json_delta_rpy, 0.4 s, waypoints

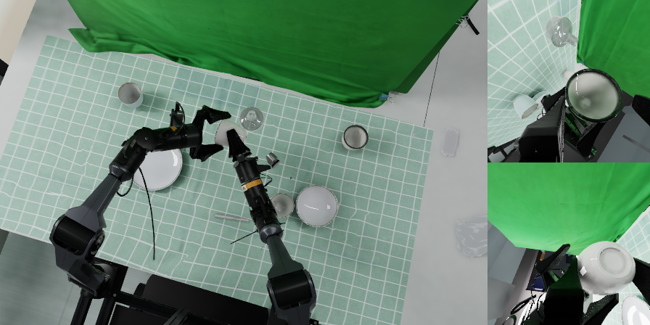R 472 19 207, 80 60 6, 11 -5 -99, 69. L 472 55 226, 48 -74 -47, 67 -4 74, 99. Camera 209 -82 1299, 18 5 -98, 27 -96 0

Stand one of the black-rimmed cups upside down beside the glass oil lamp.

{"right": {"position": {"x": 36.6, "y": -44.2, "z": -8.8}, "rotation": {"roll": -21.3, "pitch": -4.3, "yaw": -8.9}, "grip": 0.28}, "left": {"position": {"x": -61.4, "y": 35.0, "z": 37.2}, "rotation": {"roll": 9.2, "pitch": -15.2, "yaw": 11.4}, "grip": 1.00}}
